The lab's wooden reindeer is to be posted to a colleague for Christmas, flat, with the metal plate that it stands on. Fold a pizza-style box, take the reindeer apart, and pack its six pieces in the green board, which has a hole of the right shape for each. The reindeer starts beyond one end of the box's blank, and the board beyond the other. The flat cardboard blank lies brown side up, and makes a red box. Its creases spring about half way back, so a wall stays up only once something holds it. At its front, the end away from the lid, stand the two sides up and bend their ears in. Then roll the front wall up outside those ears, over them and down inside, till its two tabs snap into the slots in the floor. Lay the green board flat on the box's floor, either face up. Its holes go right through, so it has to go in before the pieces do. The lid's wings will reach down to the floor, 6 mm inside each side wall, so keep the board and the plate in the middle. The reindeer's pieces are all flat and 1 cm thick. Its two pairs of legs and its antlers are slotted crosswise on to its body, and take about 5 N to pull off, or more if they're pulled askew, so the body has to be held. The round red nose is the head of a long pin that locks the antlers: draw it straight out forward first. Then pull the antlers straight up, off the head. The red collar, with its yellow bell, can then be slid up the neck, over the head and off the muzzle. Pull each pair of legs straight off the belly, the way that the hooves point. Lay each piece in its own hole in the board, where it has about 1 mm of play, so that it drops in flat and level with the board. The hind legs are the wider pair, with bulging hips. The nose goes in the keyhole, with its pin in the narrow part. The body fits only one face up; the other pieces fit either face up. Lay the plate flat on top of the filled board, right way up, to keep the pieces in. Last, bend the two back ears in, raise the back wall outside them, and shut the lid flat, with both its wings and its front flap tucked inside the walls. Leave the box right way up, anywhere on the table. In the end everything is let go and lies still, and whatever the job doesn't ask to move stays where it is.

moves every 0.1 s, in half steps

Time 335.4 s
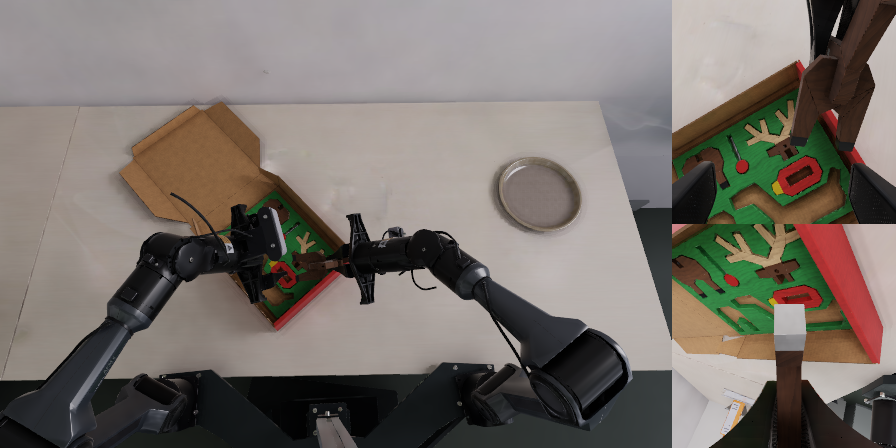C568 R503702313431571512515531406010 L479685312549582530523521405076

L506488442523518486500
L517504462519514487500
L524520478516510489500
L522520492510506492500
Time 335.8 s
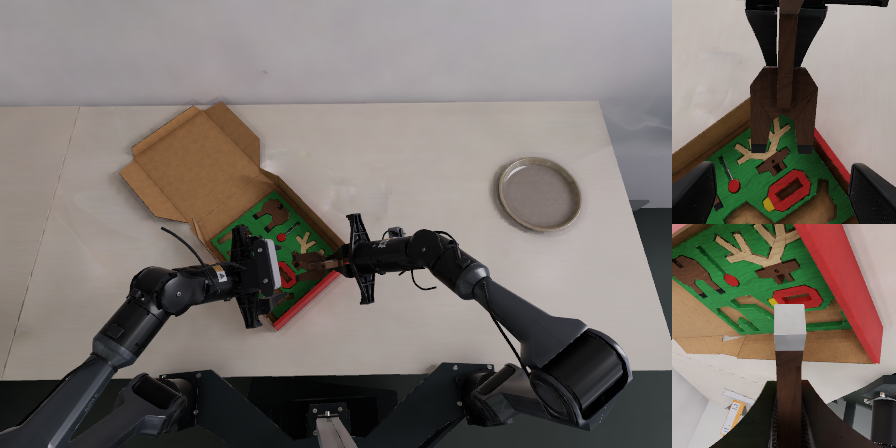C568 R503702313431571512515531406010 L481686304557575533516529406076

L519520505507502495500
L520518514
L522524516
L516522513
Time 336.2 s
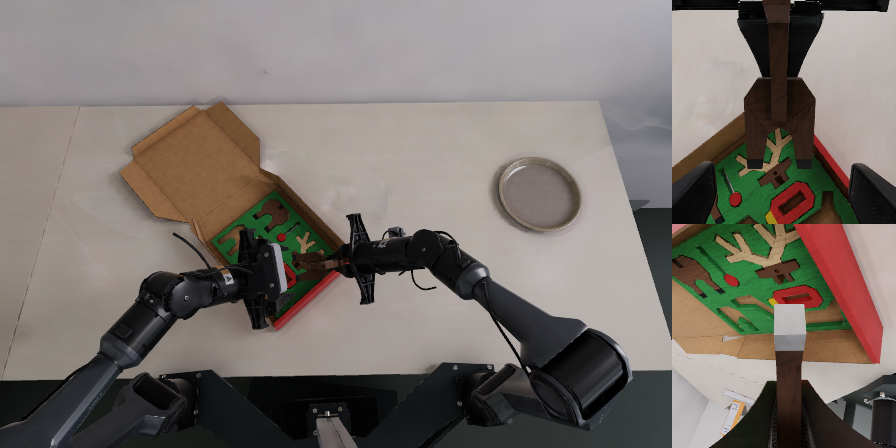C568 R503702313431571512515531406010 L484688305559573534515532406076

L512522512
L512522512
L512524512
L514524513
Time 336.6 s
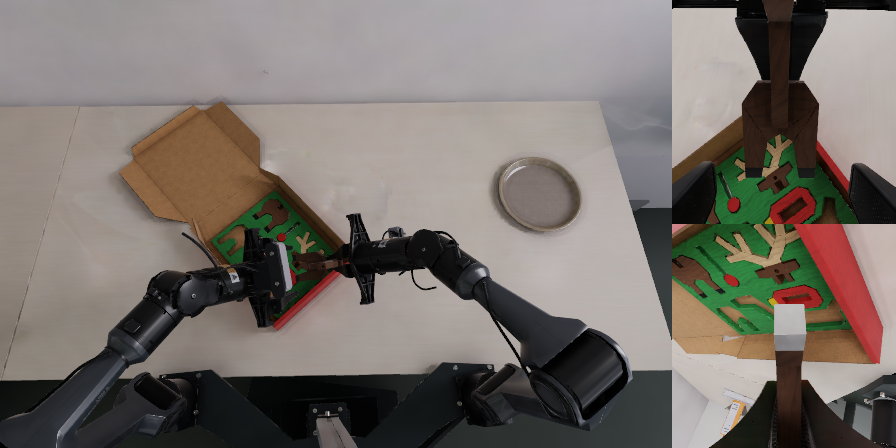C568 R503702313431571512515531406010 L486690306559573534515532406076

L514524511
L510520510
L507516507
L503512507
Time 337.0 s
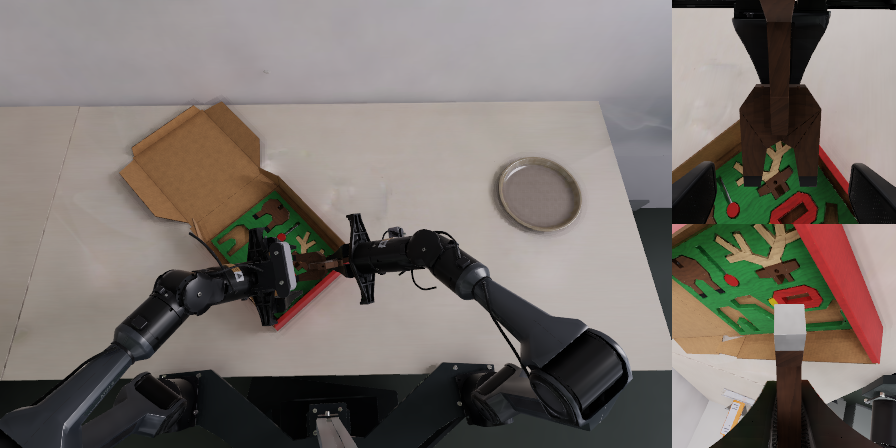C568 R503702313431571512515531406010 L487691306559573535515532406076

L503512507
L503512505
L503512505
L501512504
L501512506
L501512506
L501512506
L501512506
L501512506
L501512506
L501512506
L501508504
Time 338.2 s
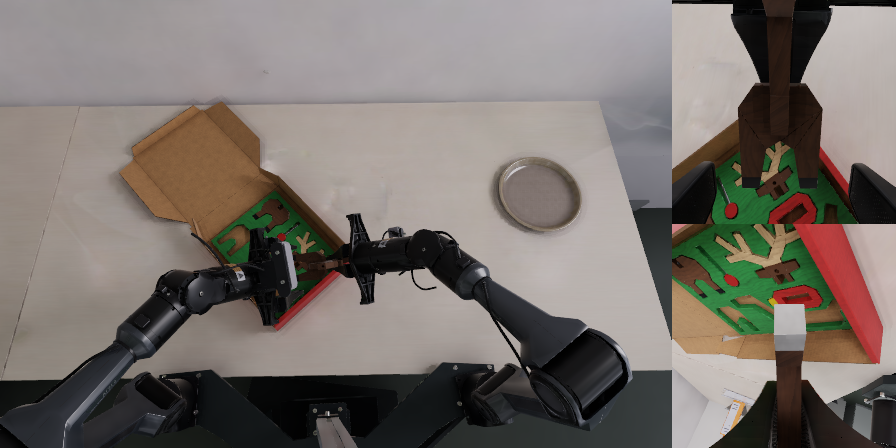C568 R503702313431571512515531406010 L487692307559573535516532406076

L502504502
hold
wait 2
L509506504
L515508509
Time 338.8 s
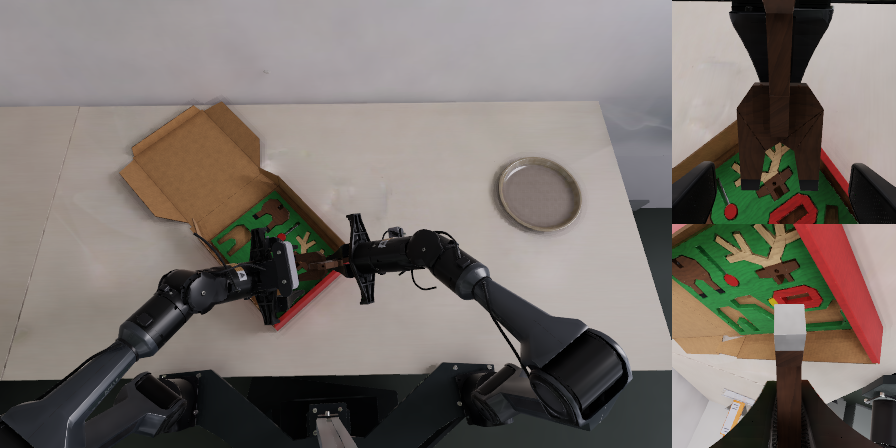C568 R503702313431571512515531406010 L488693307558574534515531406076

L516510511
L513502508
L513500508
L513500508
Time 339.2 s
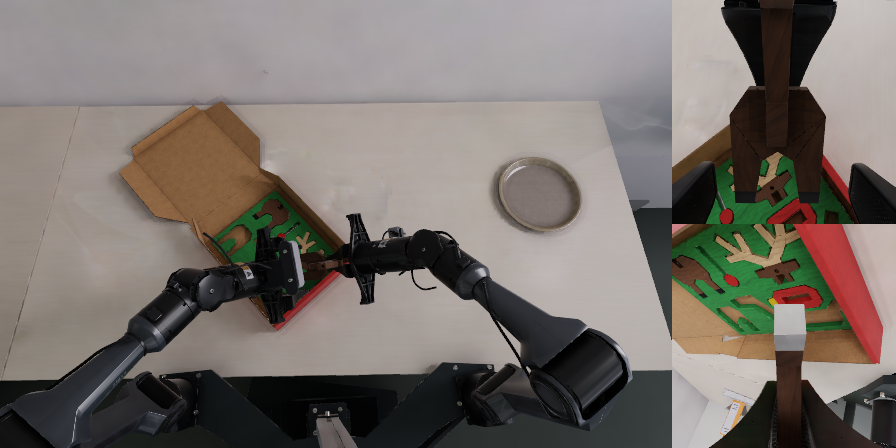C568 R503702313431571512515531406010 L490696308558574534516531406076

L511500508
L510500510502500500491
L512502510502500500491
L511500508502500498495
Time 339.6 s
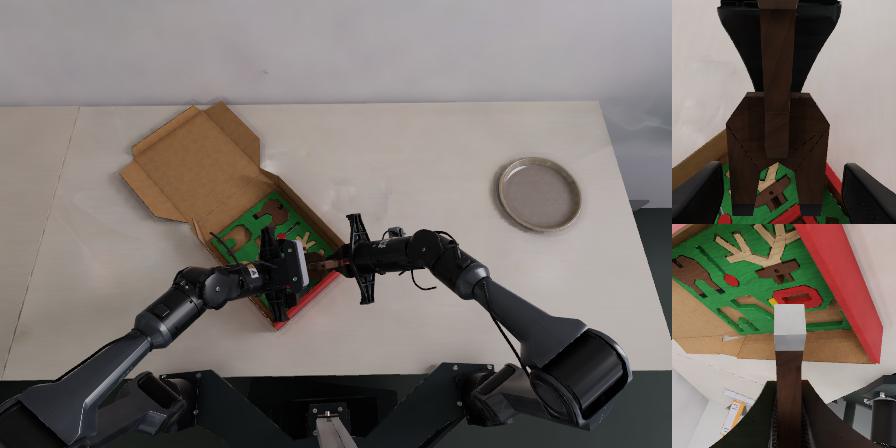C568 R503702313431571512515531406010 L491697309558574534516530406067

L507496507
L503494505
L504494503
L502496502
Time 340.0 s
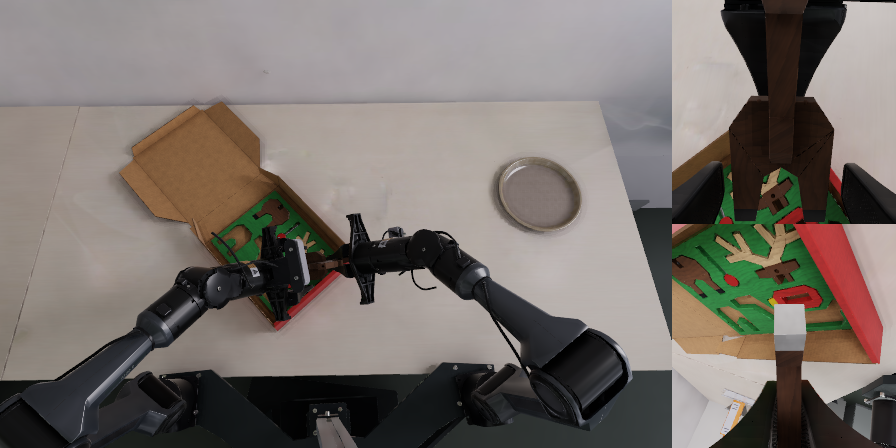C568 R503702313431571512515531406010 L491697309558574534516531406067

L502496502
L502496502
L502496502
L502496502
L502496502
L502496502
L502496502
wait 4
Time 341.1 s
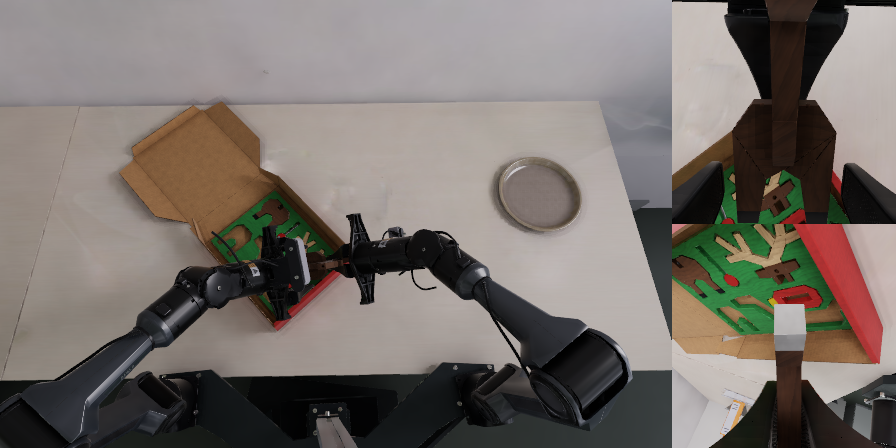C568 R503702313431571512515531406010 L492696309558573535516531406067

L500500500500500502460
L500500500500500502460
L500500500500500500460
L500500498498500500460
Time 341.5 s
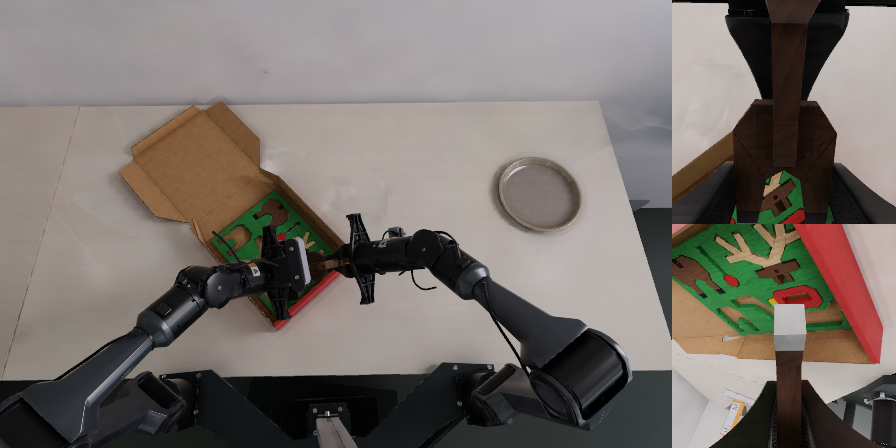C568 R503702313431571512515531406010 L492696310558574535516531406051

L500500498500500500460
L498500500498500500460
L498500500
L500500498
L500500498
hold
R500500500500500500514
R500500500500500500513
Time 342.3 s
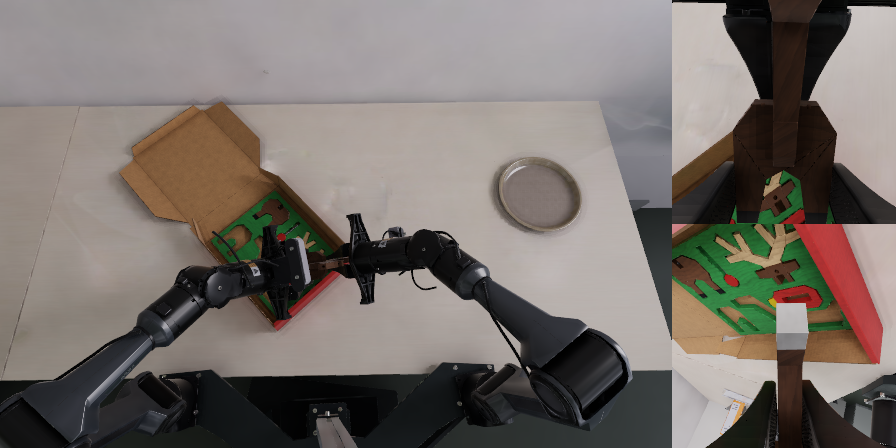C568 R503702313431571512515531406017 L492696310558574535516531406051

R500500500500500500510
hold
hold
hold
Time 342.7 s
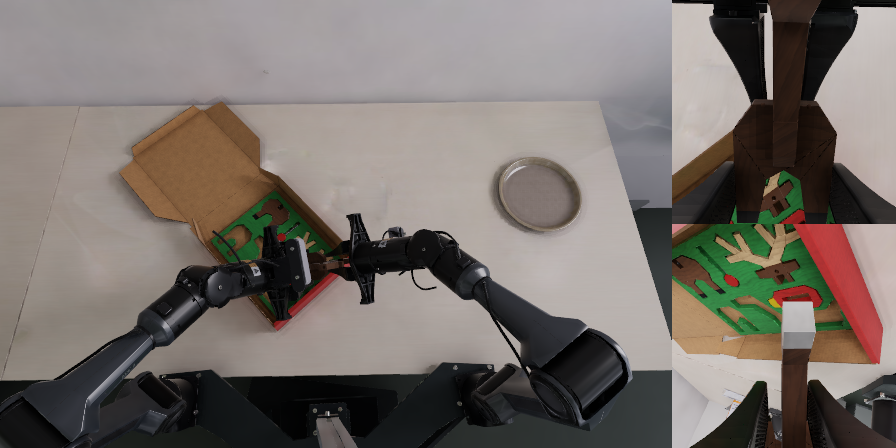C568 R503702313431571512515531406022 L492697309558574534515531406051

R500500500498496512500
R500502500496490524500
R502502500494488533500
R500502500491488537500
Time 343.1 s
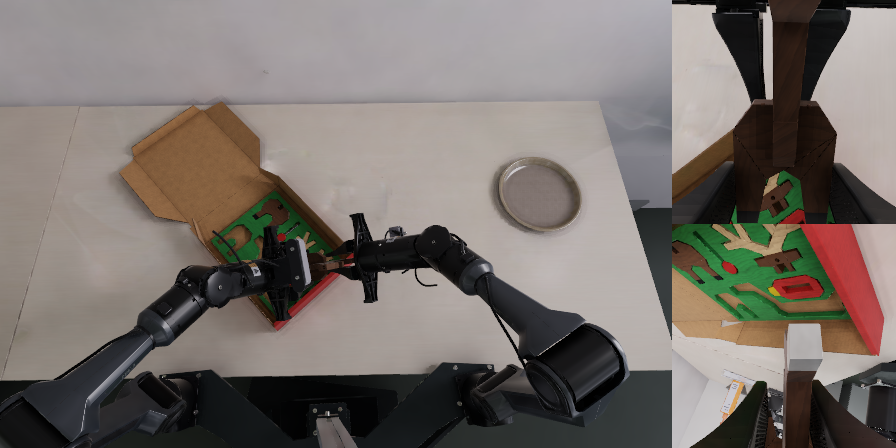C568 R503702313423563508516532407022 L492697309558574534515531406051

R500498500493488539500
R500496502493488539500
R500496500495492528500
R500494500497496516500
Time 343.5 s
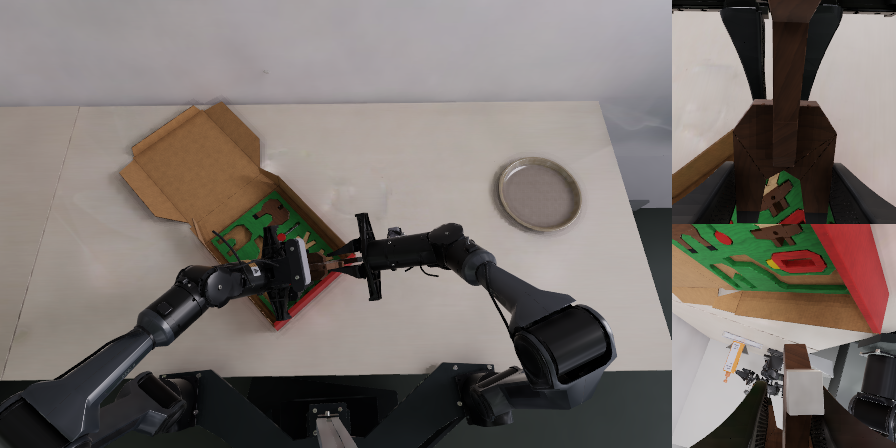C568 R503703314413549502516532407022 L492697309558574534515531406051

R500494498499498508500
R500496498
hold
R500498498497500504478
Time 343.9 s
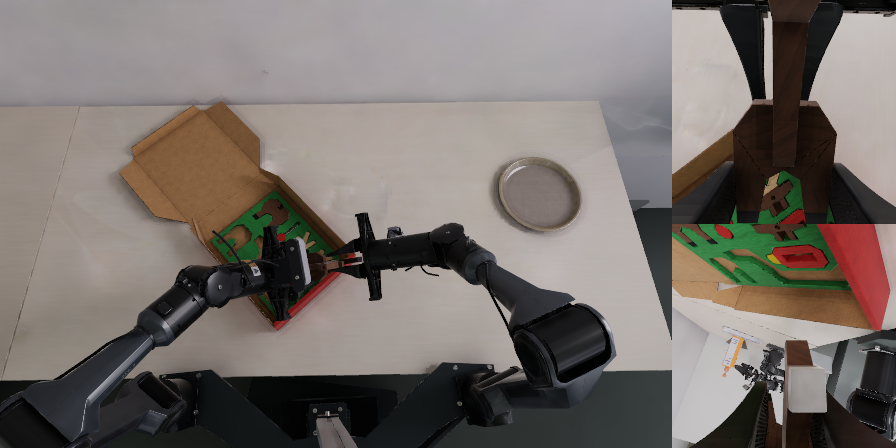C568 R503702313412548501517532407016 L492696309558574534515531406051

R500498498497500504478
R500498500498502502491
R502498500498502502491
R502498500498502502491
R502498500
R500498500
R502498500
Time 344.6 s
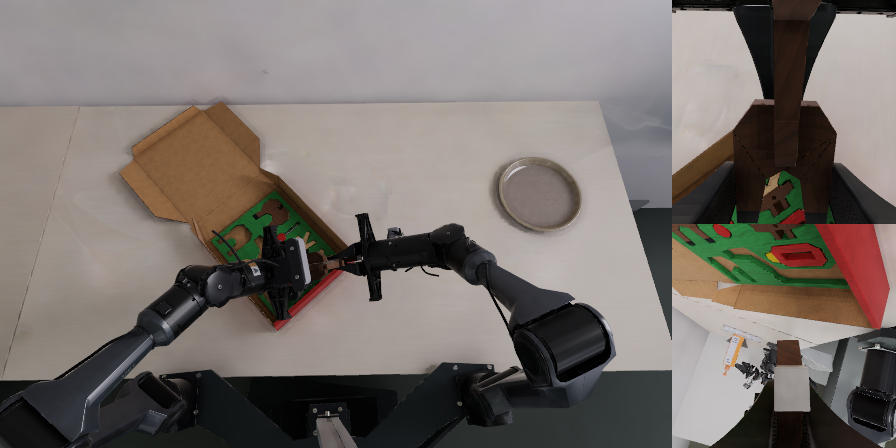C568 R503703313412547501516532407010 L492696309558574534516531406051

R502498500
R502498502
R502498502
R504496501 L496504499
R508494501 L494506499
R510492500 L490508498
R512490500 L488512500
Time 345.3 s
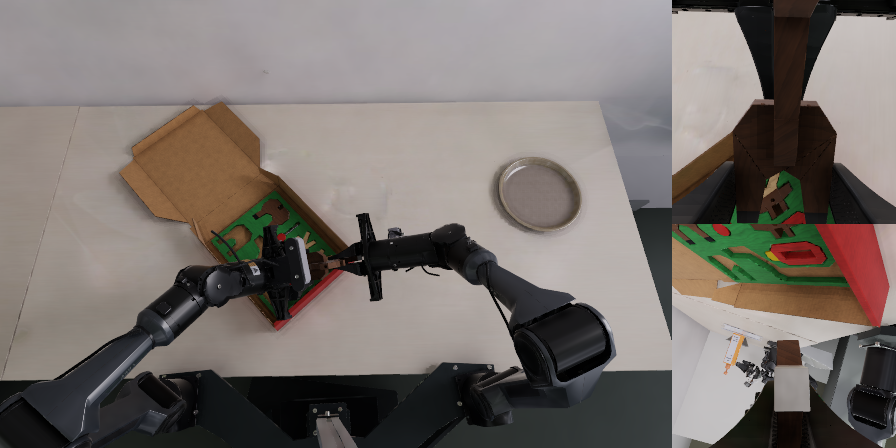C568 R503702313412547500516531406010 L492696309559573534516530406051

R514490500 L484514499
R516488501 L482516501
R518486501 L477520502
R520486502 L475522502
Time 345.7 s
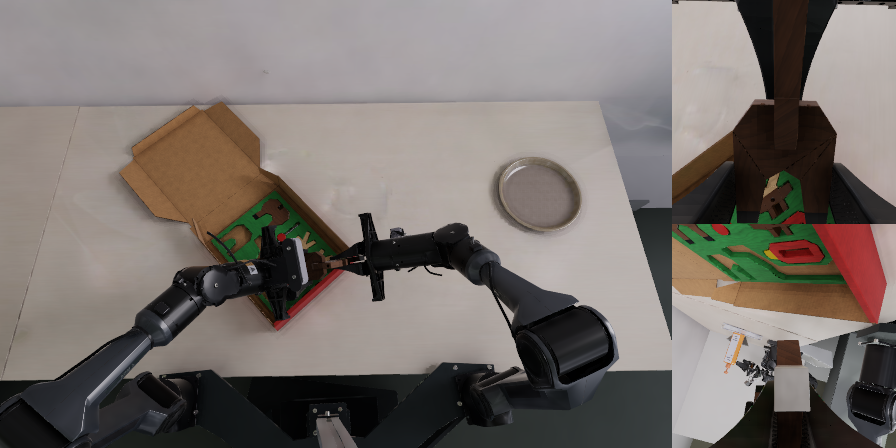C568 R505701313412547500516531406010 L491697309560573534516530406051

R518486501 L473522501
R514486499 L480516498
R509484497 L486512498
R507484495 L486512498
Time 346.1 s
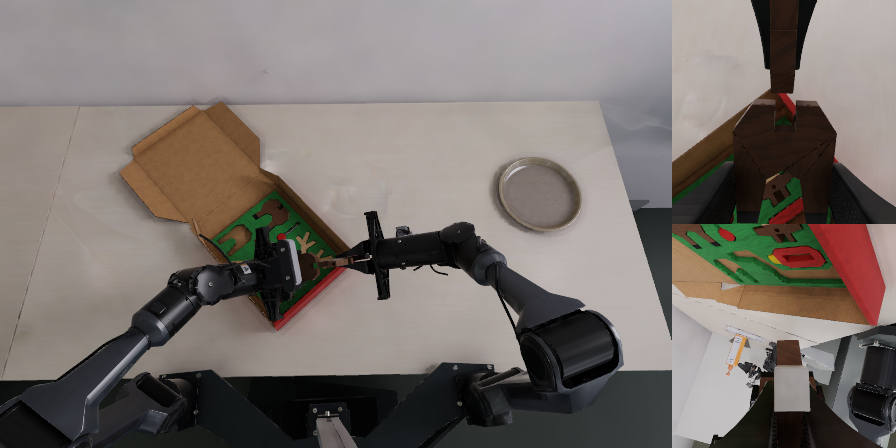C568 R507701314412547501515531406010 L488699310559573534516531406051

R507484495 L486514498
R509484496 L484516499
R507486495 L488512498
R505488495 L492508499
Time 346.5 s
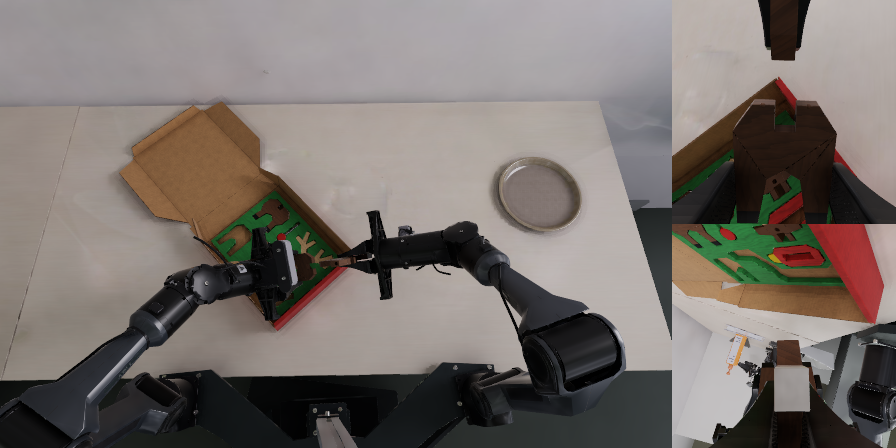C568 R508700314412547501515531406010 L486700310559573534516531406051

R501490496 L494506497
R501490496 L494506497
R501490496 L495506495
R501490496 L497506495
R501490496 L497506495
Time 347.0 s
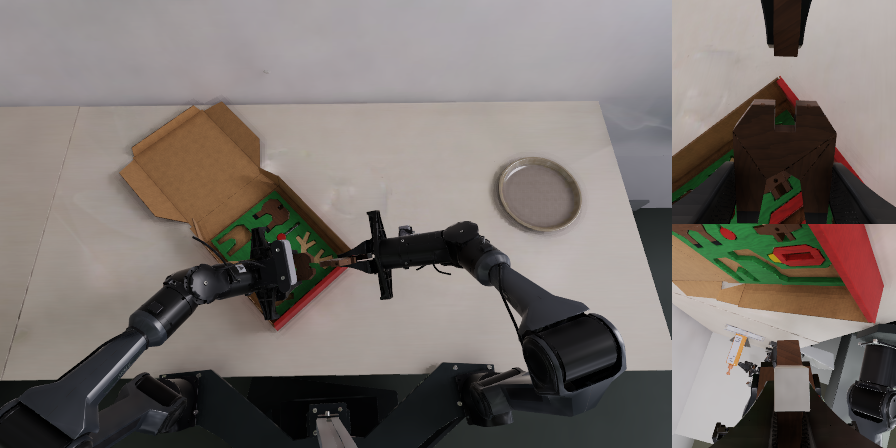C568 R508700314412547501515531406010 L486700310559573534516531406051

R501490496 L497506495
R501492496 L497506495
R500494498 L497506495
L497506495
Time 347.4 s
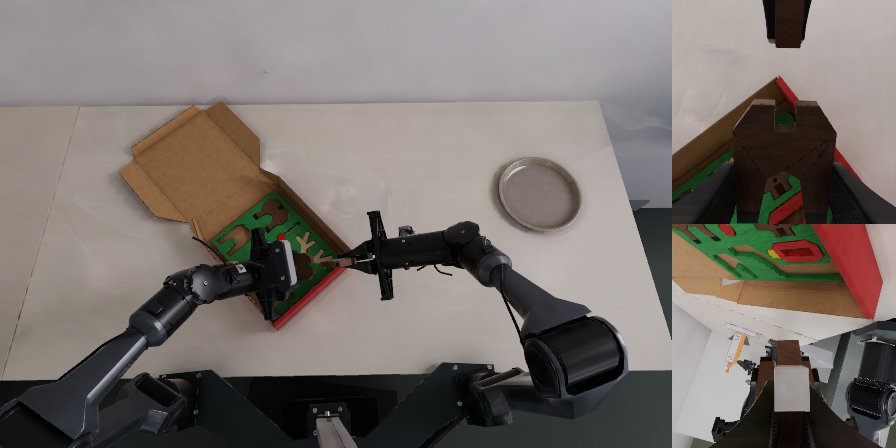C568 R508699313412547501516531406010 L486701310559573534516531406051

L497506495
L498504498
hold
hold
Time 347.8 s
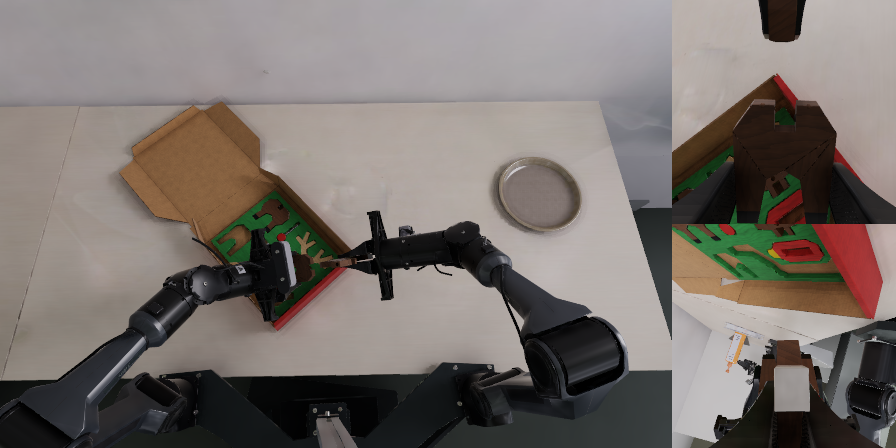C568 R508699313412547501516531406010 L486701310559574534516531406051

hold
L477512514490490508490
L454526530481478517490
L437534544474470522490
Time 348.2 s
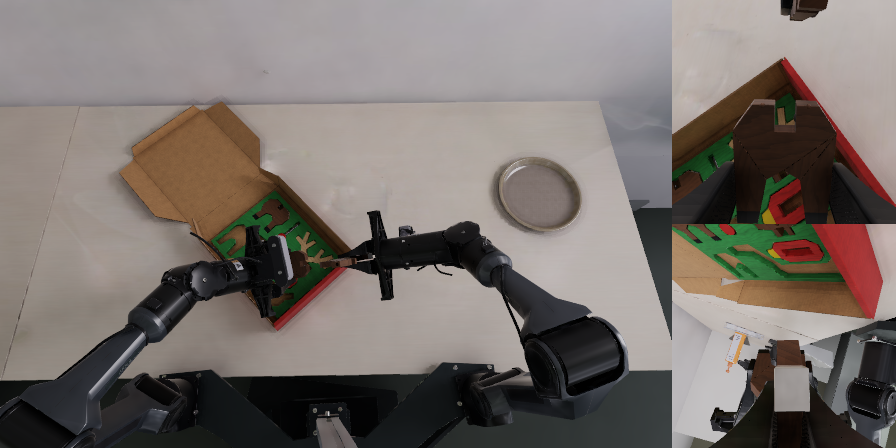C568 R508699313412547501516531406010 L482703312553578533521526406051

L430540549471468525490
R503504494511490494491 L428540548469468525490
R508506487523480488491 L428540548469466525490
R511508484534474482491 L428540548469466525490
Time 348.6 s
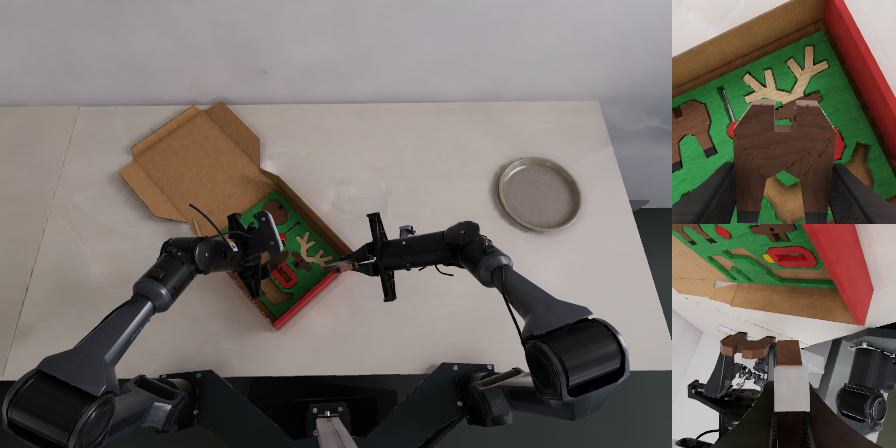C568 R509700312414550499522535409010 L470709320536589527535514407051

R513506484538470480491 L428540548471466525490
R512506488540470481491 L426540548471468525490
R514508492542470481491 L427540546471468527490
R513508496542470481491 L427538546469468527490
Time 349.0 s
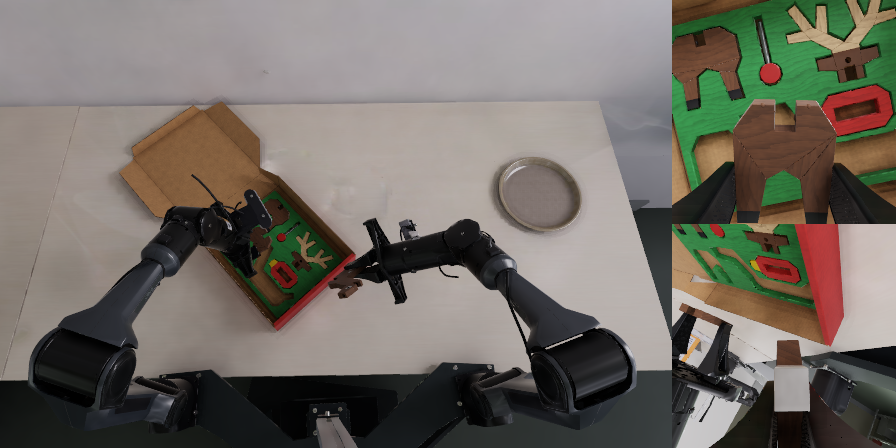C568 R512701309419559495540548422010 L459716327519597517550505414051

R514508500544470479491 L427538546469466527490
R516506503542470479491 L429544544471468525490
R517504505542472479491 L431550543473470524490
R511502508533480486491 L452538528481480517490
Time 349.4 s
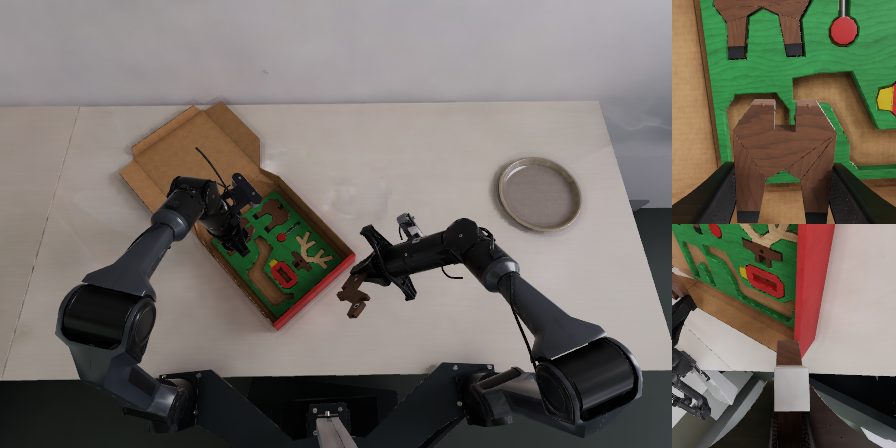C568 R515702307427568495557556440010 L449722335505600504564500424051

R512502510533480488491 L469542517488488512490
R514502513535476486491 L480550509492492509490
R518500515542472483491 L488562508497496506490
R520498516544470479491 L490568508
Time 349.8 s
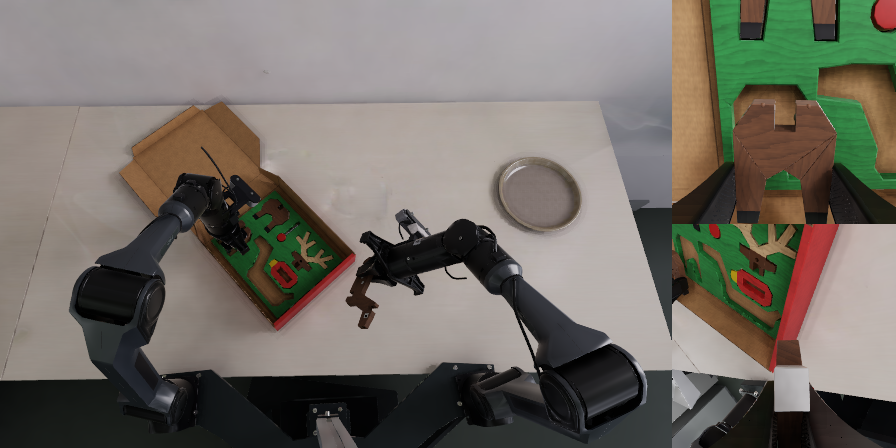C568 R518702307433574496568559457010 L446730335501600498568498427051

R521496520544470479491 L494548509
R520494522544470479491 L495528507
R519490528544470479491 L497512506
R517484531544470479491 L497508506
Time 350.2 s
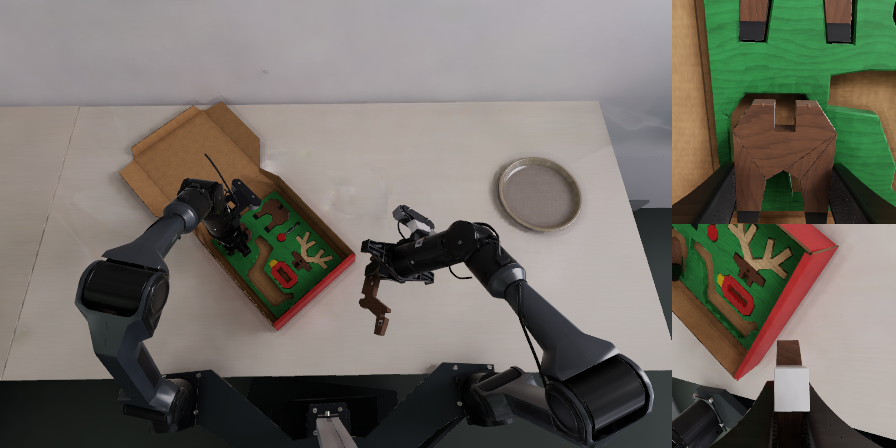C568 R523702309442582501580557481010 L446734336501600498568498427051

R516482533544470479491 L495506503
R516480533544470479491 L495506503
R516480535545470478491 L495508503
R514478535545470478491 L495508503
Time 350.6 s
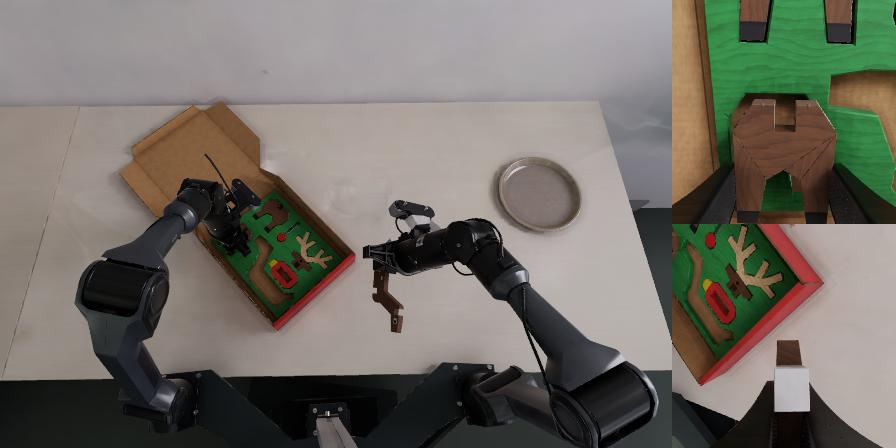C568 R526700312452587509588548505010 L446734336501600498568498427051

R514478537544470479491 L495506503
R512478537544468479491 L495508503
R508480536544468481491 L495506503
R504482535544466481491 L495506503
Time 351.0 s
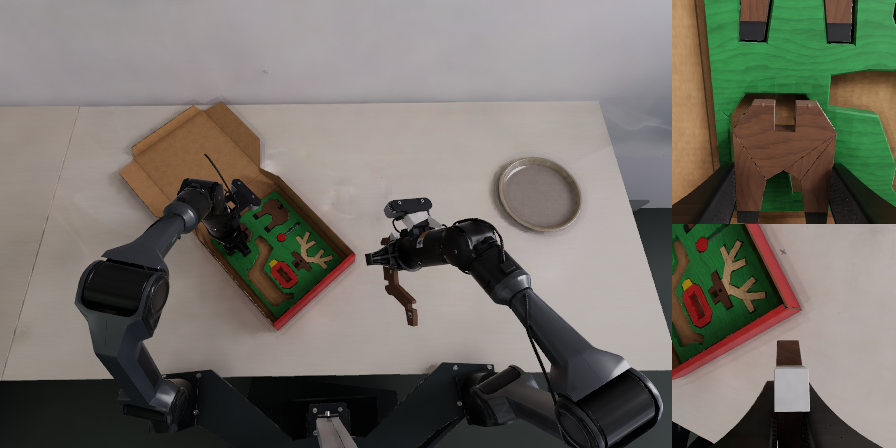C568 R530698315460590519590534528010 L446734336501600498568498427051

R502482535544466481491 L495508503
R500482535544466481491 L497506504
R502482535544466481491 L495506503
R500484535544466481491 L495508503
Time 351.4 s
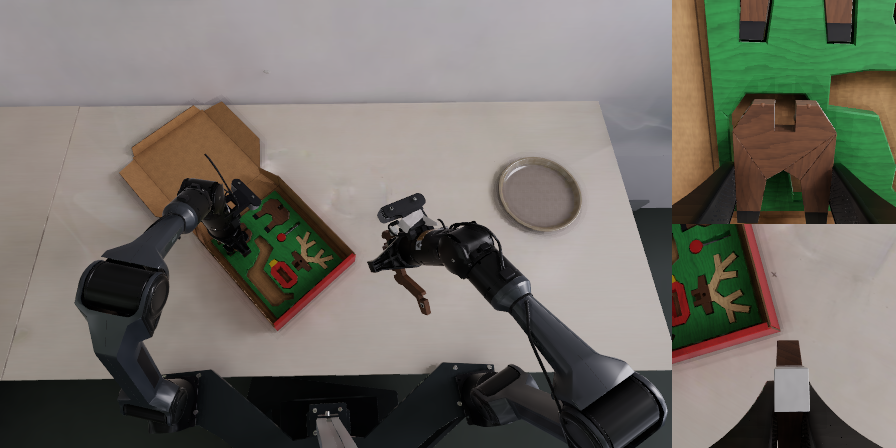C568 R531697319466589530586517548010 L446734336501600498568498427051

R500488533542464481491 L497506504
R499490530542464481491 L495506503
R495492530540464481491 L495508503
R491492529542464481491 L497506504
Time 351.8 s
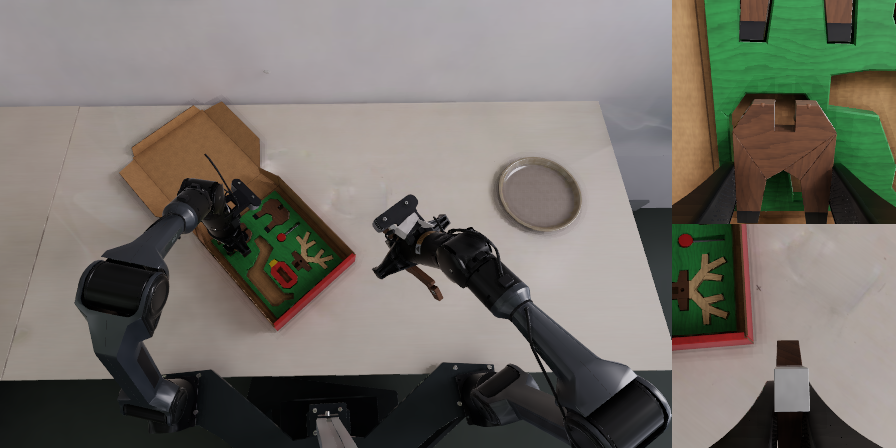C568 R533696323470587540576497565010 L446734336501600498568498427051

R489494528540462481491 L497506504
R487494526542462483491 L495506503
R487494526540462483491 L495506503
R485494526542462483491 L495506503
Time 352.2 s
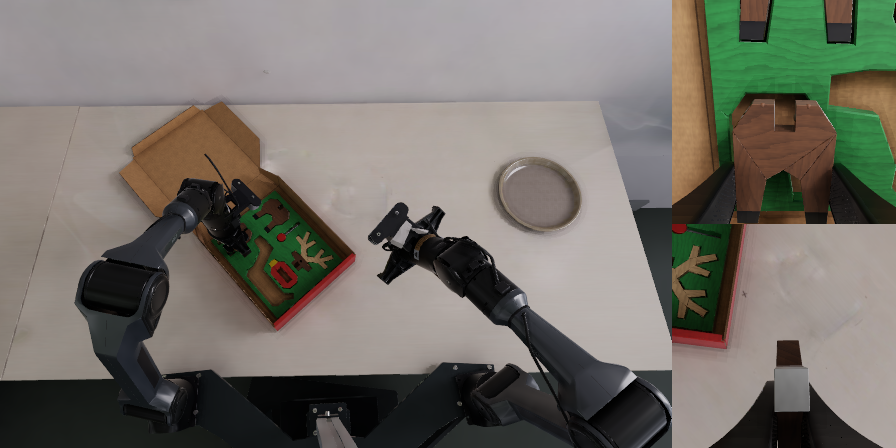C568 R533697326471582549562477575010 L446734336501600498568498427051

R485494528542460483491 L497506504
R483494525542460483491 L497508504
R479494525540460483491 L497506504
R475496524540460483491 L498506502
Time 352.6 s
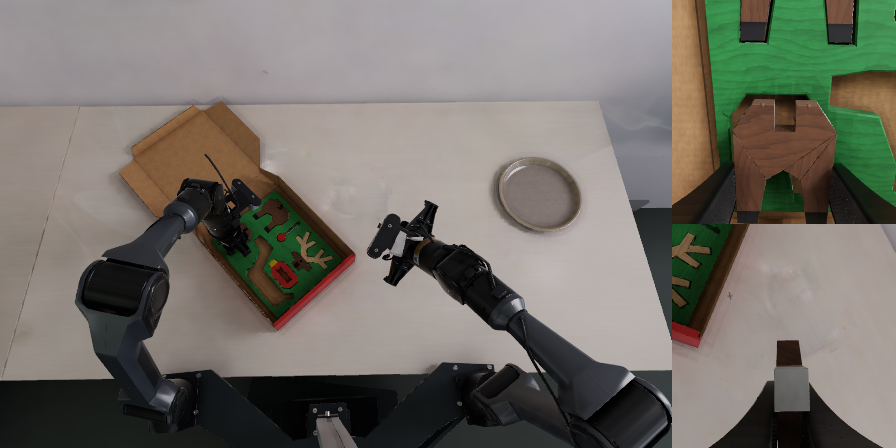C568 R533698329469576557543457580010 L446734336501600499568498427051

R471498523540458483491 L498506502
R470502521538458482491 L498506502
R470506521536458482491 L498506502
R472510521536460482491 L498504502
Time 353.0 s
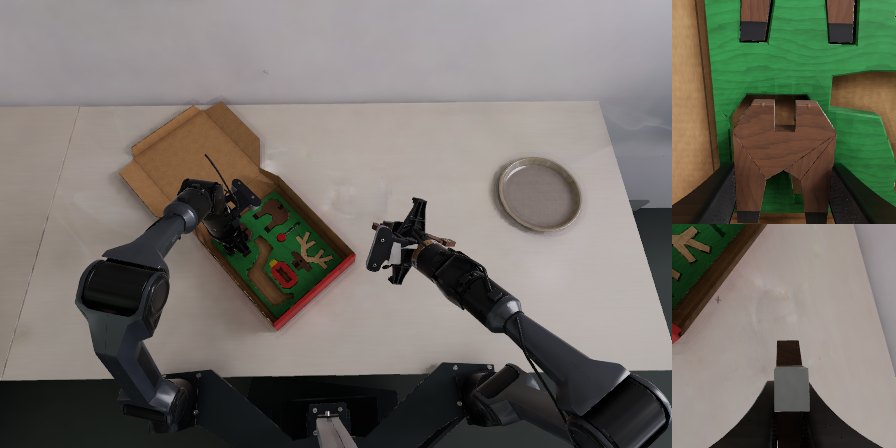C568 R530699331463568563521440577010 L445734336501600499568498427051

R471512517536460482491 L498504502
R473512517536460482491
R466510506533458484491
R462510497533458484491
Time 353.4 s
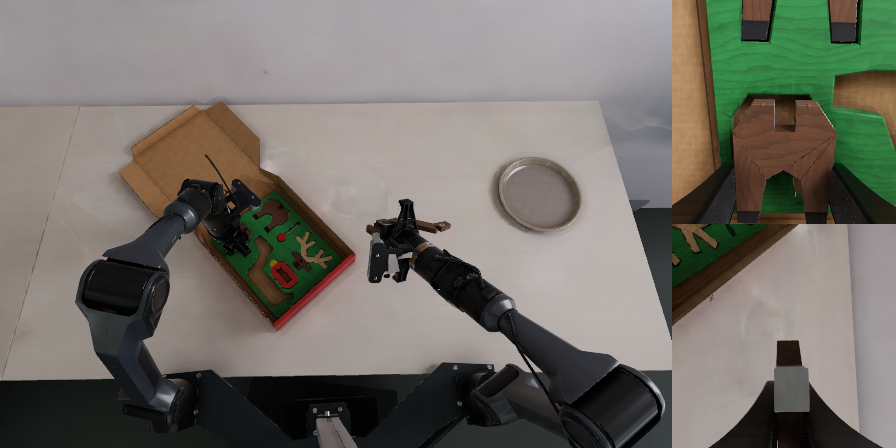C568 R527701332457562566499427568010 L445735336501600499568499427051

R455510488531456485491
R455510482531456487491
R452510475530456489491
R449510468530454491491
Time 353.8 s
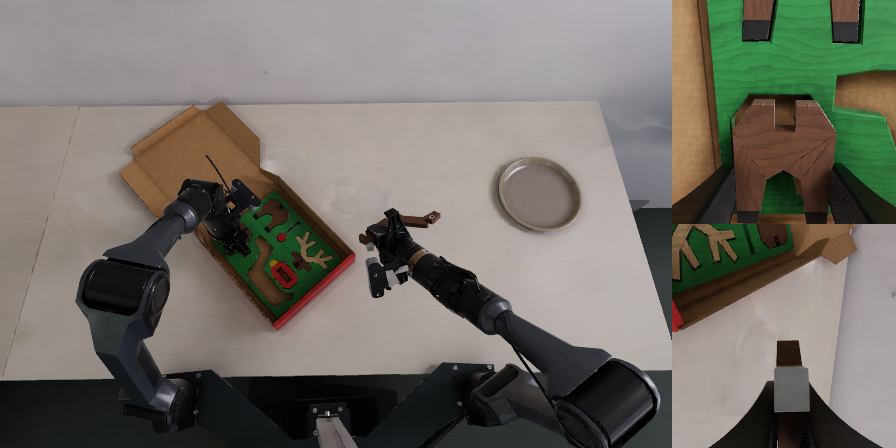C568 R523703330448556564479419554010 L445735336500600499568499427051

R447510464530452491491
R447510458530452491491
R448510452530452493491
R448508448529452495491
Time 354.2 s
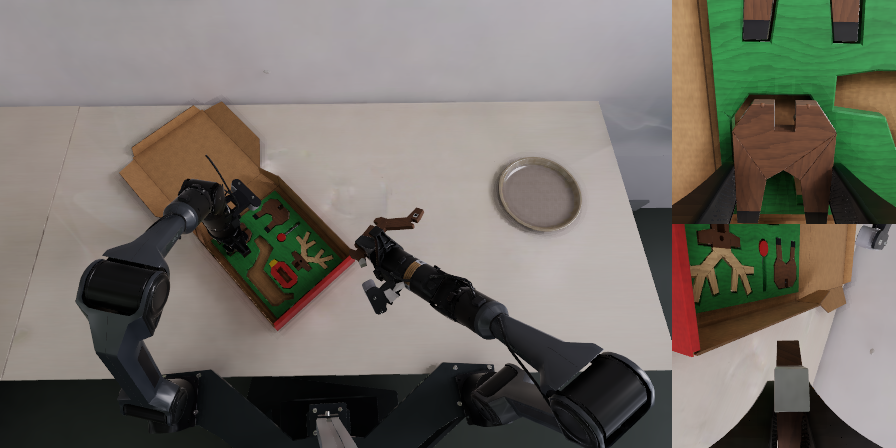C568 R517705324437551559463414535010 L445735336500600499568499427051

R451508445529452497491
R452506439531450497491
R455504435529452499491
R460502438524458502491
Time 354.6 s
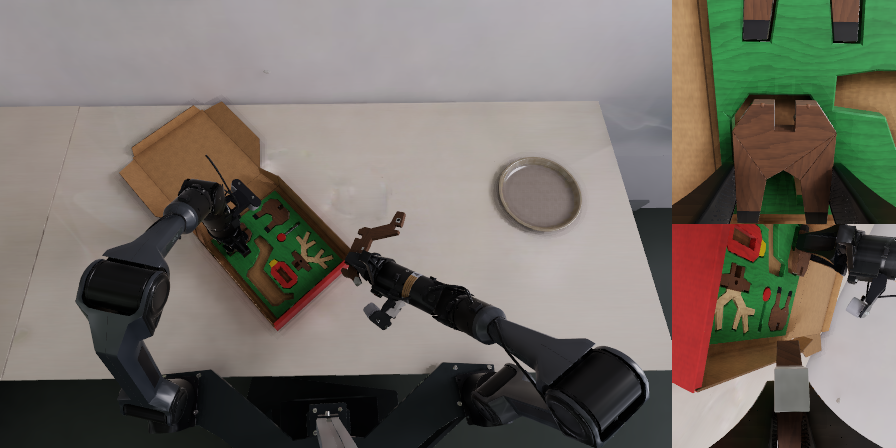C568 R512707315426545549454412512010 L445735336500600499568499427051

R465502445520464504491
R470500454515470505491
R474500461513474504491
R478498466511478504491
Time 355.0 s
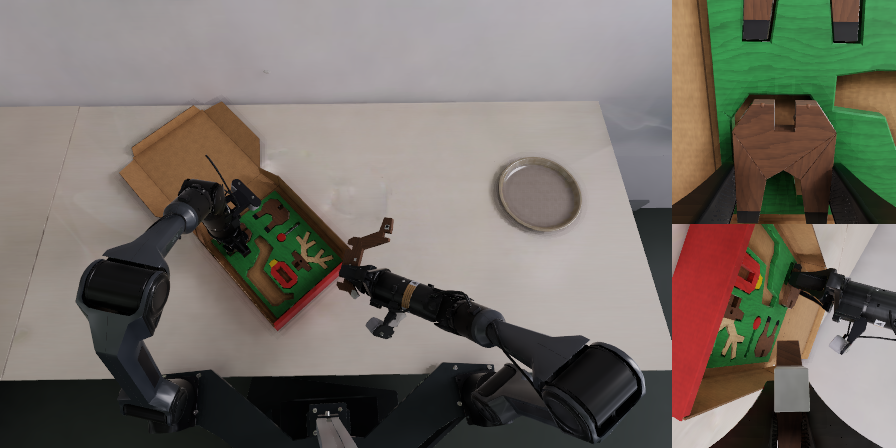C568 R509707310420542542453412498010 L445735336500600499568499427051

R479498468509482504491
R481500468507482505491
R481500470507484505491
R483498471507484505491
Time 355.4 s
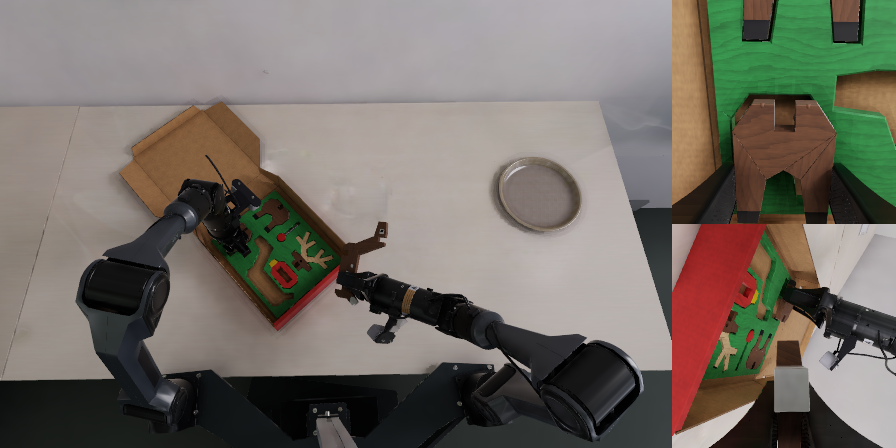C568 R508707306417540539454412492010 L445735336500600499568499427051

R484498475505486505491
R487498481503488505491
R486498485501490504491
R488498488501492504491
